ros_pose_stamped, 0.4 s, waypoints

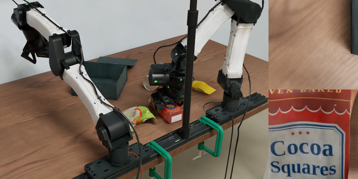R 149 -72 26, 36 -8 -93, -17 -99 2, 91. L 542 237 157, 28 -31 -91, -75 -66 0, 91. Camera -642 653 696, 71 -51 -49, -59 -81 0
right_pose: {position: {x: 0.1490, y: -0.0723, z: 0.0262}, orientation: {x: 0.979, y: -0.081, z: 0.185, w: 0.026}}
right_gripper: {position: 0.0908}
left_pose: {position: {x: 0.5421, y: 0.2368, z: 0.1573}, orientation: {x: 0.891, y: -0.400, z: 0.195, w: 0.089}}
left_gripper: {position: 0.0908}

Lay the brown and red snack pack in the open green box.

right_pose: {position: {x: 0.1487, y: -0.0727, z: 0.0257}, orientation: {x: 0.979, y: -0.086, z: 0.184, w: 0.026}}
right_gripper: {position: 0.0863}
left_pose: {position: {x: 0.5421, y: 0.2368, z: 0.1574}, orientation: {x: 0.891, y: -0.400, z: 0.195, w: 0.089}}
